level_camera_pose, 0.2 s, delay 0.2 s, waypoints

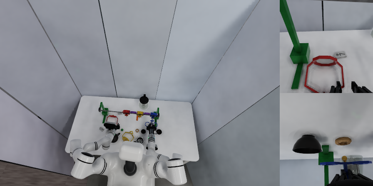R 144 1337 520, 7 38 92, -100 0 7, 7. L -186 1359 522, 9 68 73, 99 0 -12, 24. Camera 1409, 2 84 54, 100 -3 0
R536834380507538592400500507007 L454840380509568573599500488024

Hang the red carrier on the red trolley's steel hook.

R536834385507538592400500507000 L454841382509568573599500488024
